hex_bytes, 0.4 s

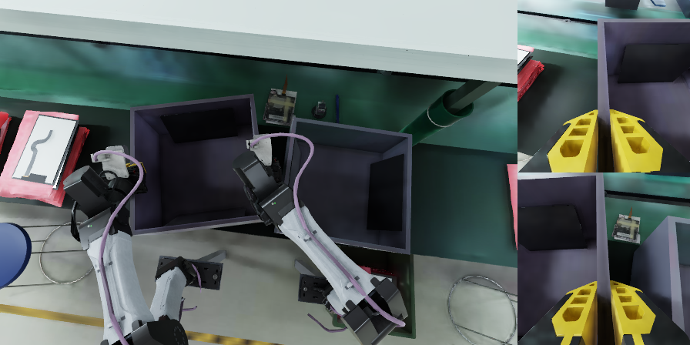R -2 684 207, -8 71 70, 99 -1 12, 12. L -354 673 180, -8 66 75, 99 -1 12, 12. Camera 857, 0 97 23, 100 1 0

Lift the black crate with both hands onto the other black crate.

93081D6897C887881BFFF9668366CC7C7870831FFF
